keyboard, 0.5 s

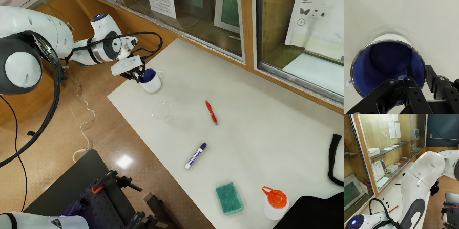R -398 634 720, -1 100 0, -98 -1 -21, 24. Camera 714, -28 78 57, 94 33 0

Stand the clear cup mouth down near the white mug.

> r7 s1 z11
